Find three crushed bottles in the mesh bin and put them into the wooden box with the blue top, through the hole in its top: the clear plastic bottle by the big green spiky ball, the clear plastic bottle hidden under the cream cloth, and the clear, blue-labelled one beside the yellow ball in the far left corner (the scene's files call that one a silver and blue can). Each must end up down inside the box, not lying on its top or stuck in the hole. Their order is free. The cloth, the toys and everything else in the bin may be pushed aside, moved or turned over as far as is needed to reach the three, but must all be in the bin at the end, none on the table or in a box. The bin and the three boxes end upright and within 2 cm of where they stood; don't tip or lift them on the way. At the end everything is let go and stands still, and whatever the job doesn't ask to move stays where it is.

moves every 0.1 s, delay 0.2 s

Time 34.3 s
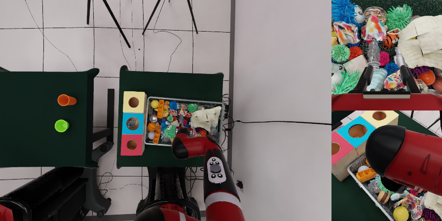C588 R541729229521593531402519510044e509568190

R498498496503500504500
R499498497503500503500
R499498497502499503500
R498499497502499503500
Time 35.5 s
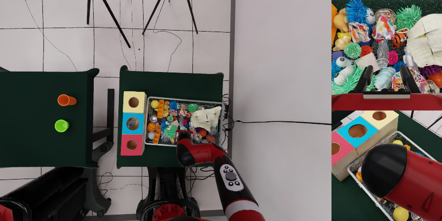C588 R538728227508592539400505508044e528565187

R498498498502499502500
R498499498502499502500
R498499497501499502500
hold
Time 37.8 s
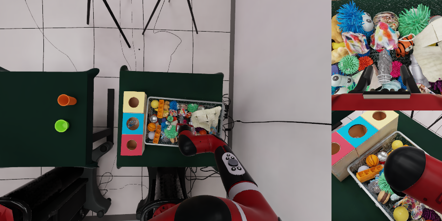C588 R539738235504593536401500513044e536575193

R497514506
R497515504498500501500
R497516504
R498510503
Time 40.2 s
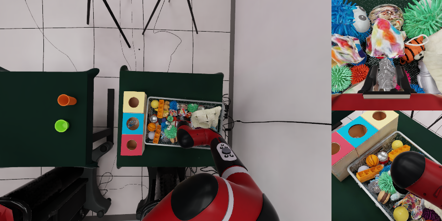C588 R538749239505594534401500515028e535585200

R502484499
R502484498
R501483498
R501483498
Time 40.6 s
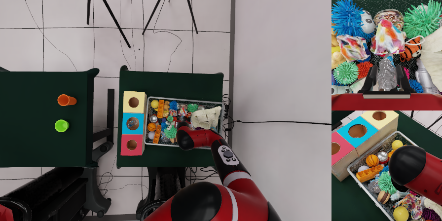C588 R537744238505594534401500514028e535580197

R501487499
R500488498499502501500
R499487497
R499484497499502500500
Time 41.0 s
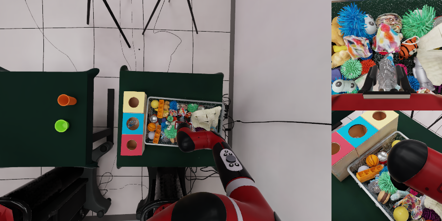C588 R537738237505594533401500514028e535575194

R499484496498502500500
R497484496
R496484497499501501500
R498484496498502500500
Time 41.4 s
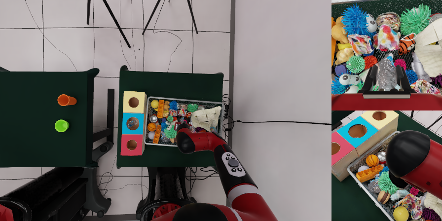C588 R536733235505595531401500517028e534571190

R499485497
R499490499
R498496499
R498499500
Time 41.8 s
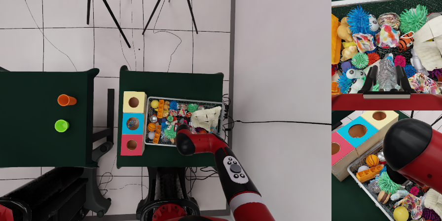C588 R535728234505595529402500518028e533566187

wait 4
R492497503e495498499
R472490509498500500500e473494498
R445479517498499499500e444488494
R417468521499500499500e417483487
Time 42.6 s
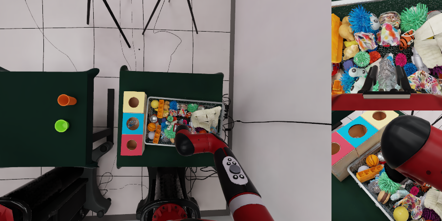C588 R533727233505596528402500520028e529564186

R394460518499499499500e402480475
R380455510e399479464
R376454500500497500500e405480454
R384457490501496500500e418483451
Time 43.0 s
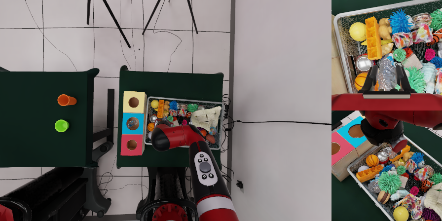C588 R502715238507597523403501524028e503559180

R405464485501497501500e438487455
R438476487501497500500e461492469
R473489495e483497485
R494497500
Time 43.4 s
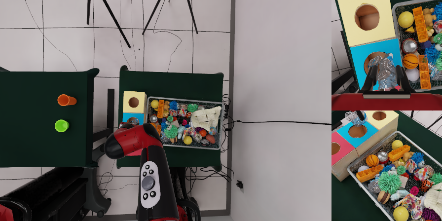C588 R463700234505597523403500523028e475553164

hold
R501500502
R501500502
hold
hold
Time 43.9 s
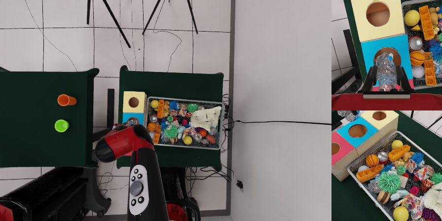C588 R459698233505597524402500522028e472552162

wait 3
R502506501494500502500
R503511502488500503500
R505512506488502504500
R506513506489502504500
R504515503487501504500
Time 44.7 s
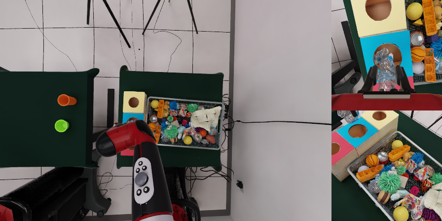C588 R459701233503599514402501521028e475555167

R503515503488501503500
R503515504492502503500
R502515503495501502500
R503512502497501501500
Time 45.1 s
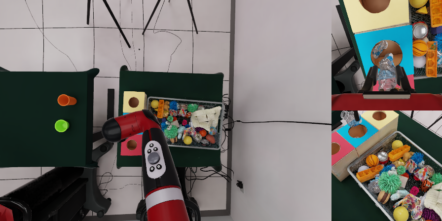C588 R459706233500600498402500521028e481561176

R502511502497501501500
R502512501497501501500
R502515501497501501500
R502515501497501501500
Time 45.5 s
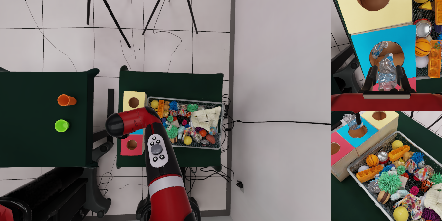C588 R459711233499600493402500521028e483565181

R502515502
R502515502
R502515501
R503515501
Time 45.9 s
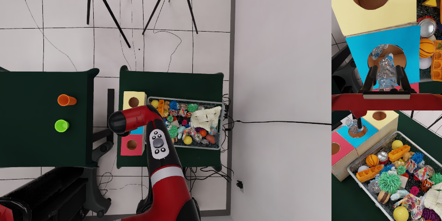C588 R459717233498599490402500522028e483569186

R503515501
R503515501
R503515502505500499500
R503515503510500498500
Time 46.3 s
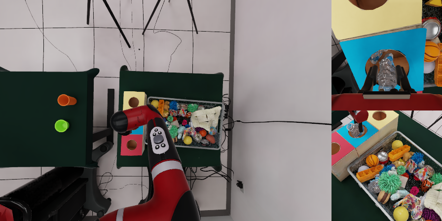C588 R459722234498599490402500522028e483573188

R502513499514499497500
R500512498516499496500
R499511496515499495500
R497512495513499496500
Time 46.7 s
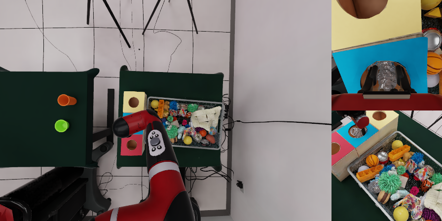C588 R461728236500600506403499523028e479574187

R496514492504498498500
R497515489495498500500
R499515495491500502500
R501515500488501503500
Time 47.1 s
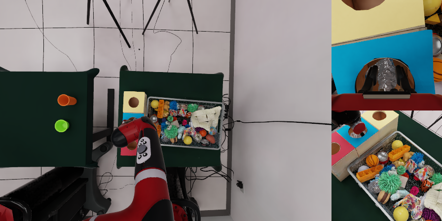C588 R460733234504598518402500521028e470575184

R503509502493502503514
R503503504498502502511
R503500502500501501507
hold
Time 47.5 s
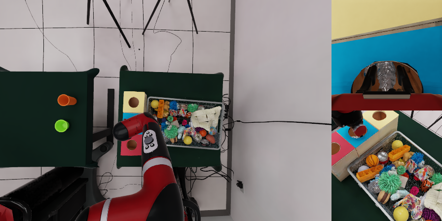C588 R459737233502600507402500521035e475579190

R502500501
hold
hold
hold
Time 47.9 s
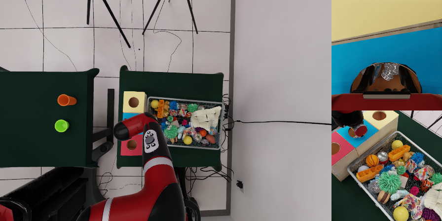C588 R460737233501600507402500521039e476579190

R501494501
R501488500
R500483500
R500483500
R500483501
R501483500
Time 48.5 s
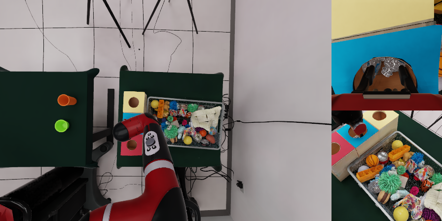C588 R460733233501600507402500521039e477576188

R501486500
R500486500
R500485500
R500483500
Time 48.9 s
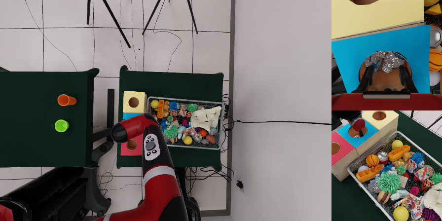C588 R460728233501600507402500521039e477572185

R501483500
R500483500
R500483500
R500486501
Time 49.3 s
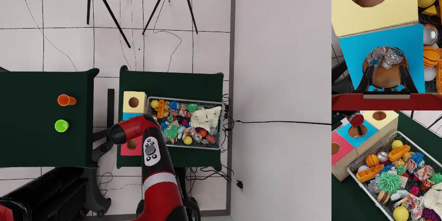C588 R460722232501600507402500521039e478568182

R503487499502500499500
R505486496503500499500
R507485494504499499500
R505485494504499499500
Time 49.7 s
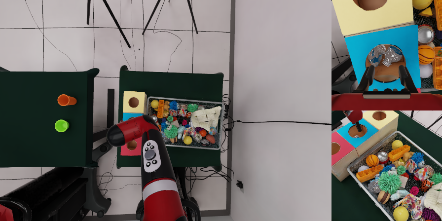C588 R460717232501600508402500522039e478564178

R506485494504499499500
R505485495504499499500
R505486494504499499500
R505486494504499499500
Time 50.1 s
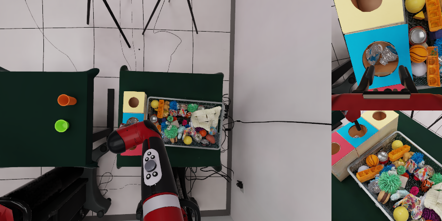C588 R463712230502599513402499521039e478559173

R505486493504498498500
R504485494504498498500
R504485494504498499500
R504485494505499499500
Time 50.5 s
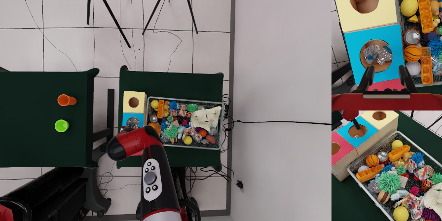C588 R465707228504598519402500520039e478554167

R506486494505499499500
R505485494504499499500
R504485493504499499500
R505485494504499499500
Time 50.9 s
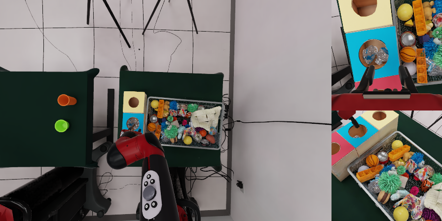C588 R467701226504597525402499519039e477550160

R502491496
R500496499
hold
hold
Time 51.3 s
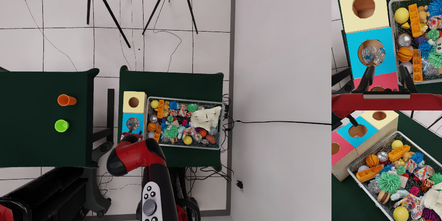C588 R469697224505596528402500518039e477547155

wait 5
R505506497e500502503
R518521491501500499500e501507513
R536541479e503515526
R549556464499501498500e506522537
R557560450497503498500e508528543
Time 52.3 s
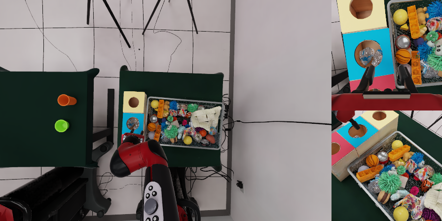C588 R472701224505595531401499516039e477548158

R552555444497501499500e510530543
R546546441496502500500e510530539
R535535446496501501500e509525532
R522520466497501501500e507517521
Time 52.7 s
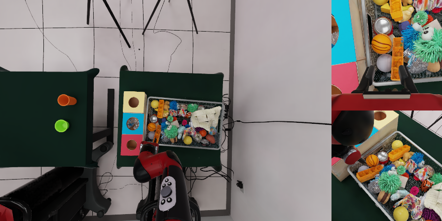C588 R490722207505595532401500516039e478557172

R512509484e504508510
R505503496
R503501500
R502501500
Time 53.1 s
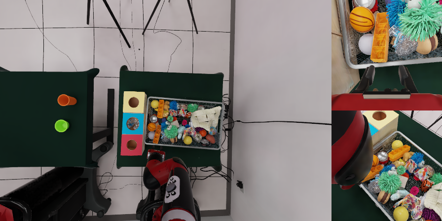C588 R497728195505596529401500517039e480563179

R502501501
R502501501
R502501501
R502501501
R502501501
R502501500
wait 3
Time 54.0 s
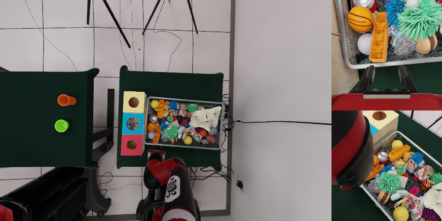C588 R498729195505596529401500517039e480564179

hold
R498504503498501498505
R495509506495501497505
R490512508494500496500
R488512508494500497500
R488512507494500497500
R489512507494500497500
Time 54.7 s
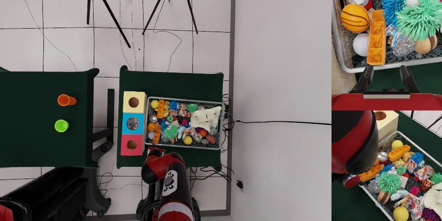C588 R498732197510597522402506519043e478566181

R489513507495500497500
R489512506496499498500
R492513504497499499500
R495514503498499499500
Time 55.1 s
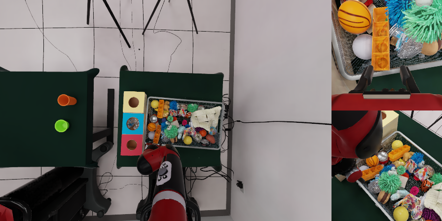C588 R495737199515598514403512520043e474570183

R496511501
R497511500
R499513500
R499511500
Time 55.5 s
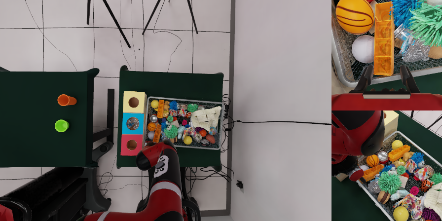C588 R494741201516598512403513519043e473575186

R499509499
R499509500
R499507500500500500460
R498503499500500500460
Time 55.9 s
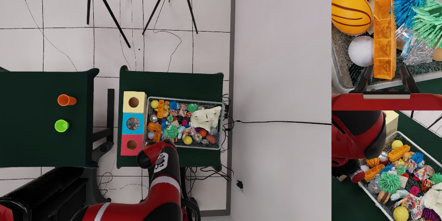C588 R495745201516598512403513520043e472579188

R498500500500499500468
R497500499500499500470
R497500499500499500470
R497500500500499500471
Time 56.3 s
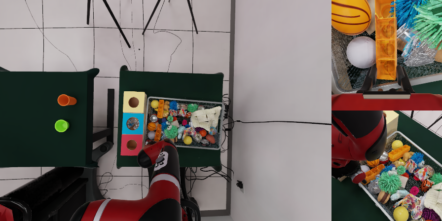C588 R495746201516598512403513520030e472580189

R497500499
R497500499
R497500499
R498494500495500501490
R498488501491499502490
R500487504493501503490
R501486504495502503490
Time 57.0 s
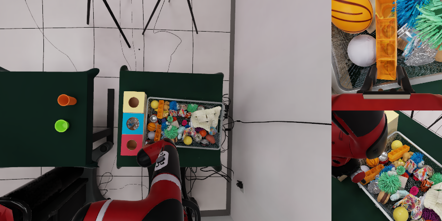C588 R495745200516599507403514517030e474579189

R500485500494502502490
R500484501494502502490
R500484501496501502490
R500483500497501502490
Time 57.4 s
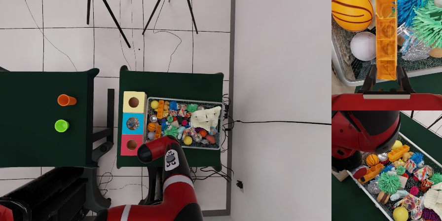C588 R494740200513599497402514516030e485573189

R500483498497501501490
R500486499498501501490
R500486500
R501485500
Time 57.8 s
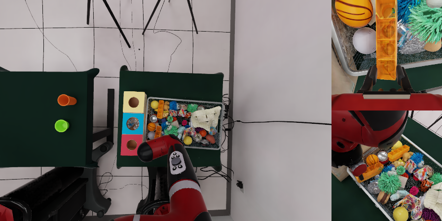C588 R494734199512599492402513516030e490569187

R501483500
R501483500502501500490
R501487500
R501487502505500501490
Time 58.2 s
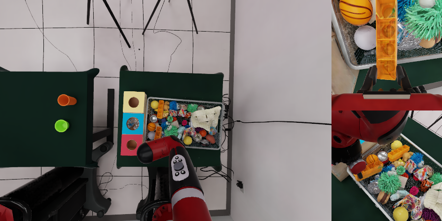C588 R495729199511599492402513516030e491564183

R502486504509499501490
R504483504511499500490
R504487501508499500490
R501487502510498500490
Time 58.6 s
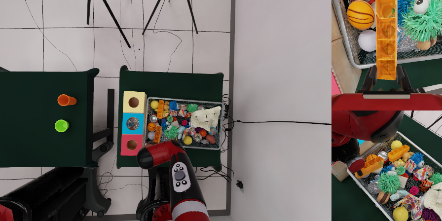C588 R495724201510599501402510517030e491559178

R501486504514498500490
R501488502511498500490
R500488501511498500490
R500486504514499500490
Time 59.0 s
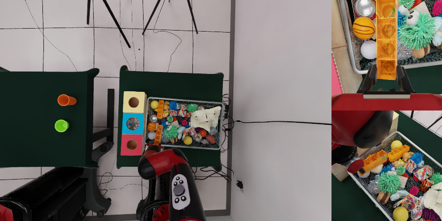C588 R496719203509598517402507517030e488554172

R501488500511498500490
R499494498505498500490
R499498498
R498499499
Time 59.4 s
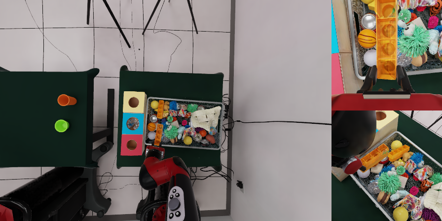C588 R497715204508594532401503516030e483552167

R498499499
R498499499
hold
hold
hold
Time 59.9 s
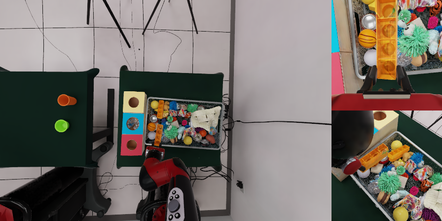C588 R497715204508594533401503516030e483552167

hold
R507503509501500500490e505504507
R528510532504499500490e525512526
R558520556507499500490e555524546
R584528569509501501490e582533556
R597531565510503501490e596537552
R592528552509503501490e591535539
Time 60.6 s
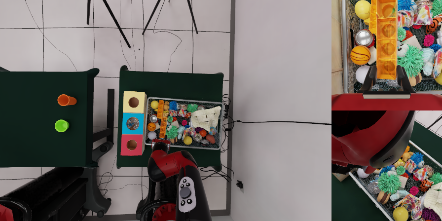C588 R508719219506591540401502511030e493557176

R569522527505505501490e567525522
R535511512502502500490e535513509
R512505502
R503501501
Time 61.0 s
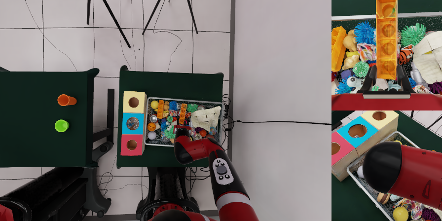C588 R536727236507587549401500513030e520568189

R503501501
R503501501
R503501501
R503501501
R503501500
R503501500
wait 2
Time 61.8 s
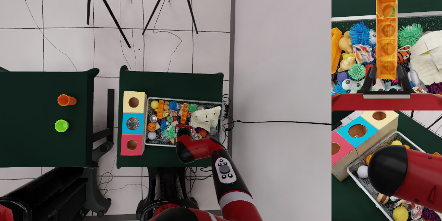C588 R537728237507587549401500514030e523569190

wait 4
R500506500
R500512500
R499516499
R496515499
R496515500
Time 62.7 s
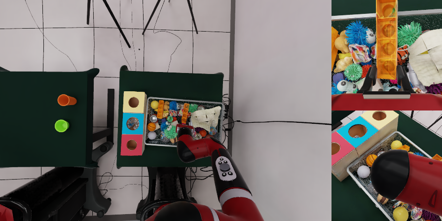C588 R539731237507587549401500514030e523571192

R497515500
R497516500
R497515499
R497515500
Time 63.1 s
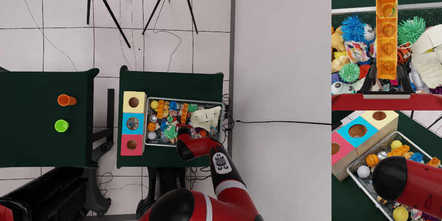C588 R539737237507587549401500514030e521577196

R497515500
R496510500
R496508500
R497507501
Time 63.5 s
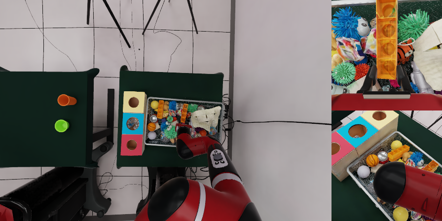C588 R539742236507587549401500514030e520582199

R497505501500500500514
R496502500500500500514
R496501499500500500512
R497500500
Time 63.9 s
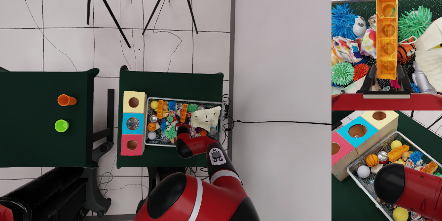C588 R539744237507587549401500514036e520585201

R497500500
R497500500
R497500500
R497500500
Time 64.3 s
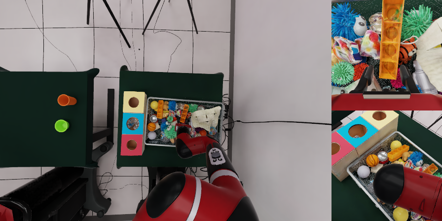C588 R539745236507587549401500515042e519585201

R497500501
R497494499
R498488497500498500500
R498484496
R501483497500499500500
R501483496499499499500
R501483496
